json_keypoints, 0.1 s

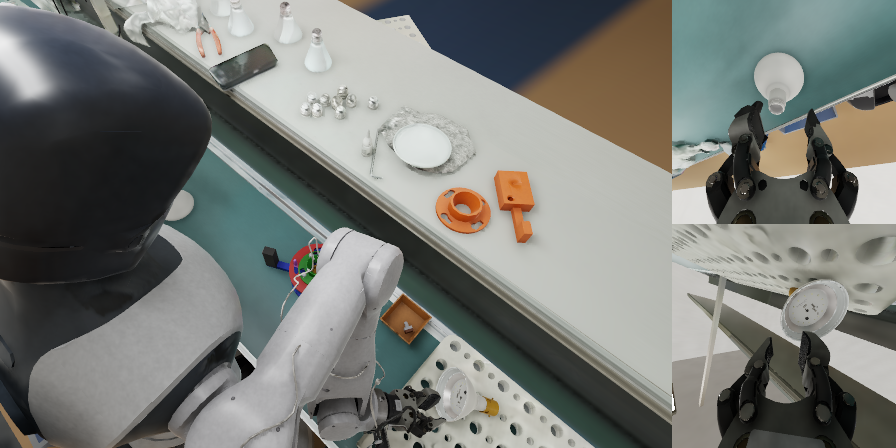R 279 -434 138, 60 -66 -44, 57 75 -34, 36. L 240 520 138, 0 0 -100, -57 -82 0, 54. Camera 64 -334 1065, 38 35 -85, 68 -74 0
{"right": {"points": [207.1, -353.9, 191.8, 263.3, -454.5, 148.1, 295.3, -412.5, 128.7]}, "left": {"points": [240.2, 519.5, 258.0, 219.0, 489.2, 138.1, 260.7, 549.9, 138.0]}}

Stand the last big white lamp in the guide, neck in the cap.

{"right": {"points": [207.2, -353.8, 191.9, 263.5, -454.4, 148.2, 295.6, -412.1, 128.7]}, "left": {"points": [238.0, 534.6, 258.2, 217.6, 504.3, 138.1, 259.0, 565.5, 138.4]}}
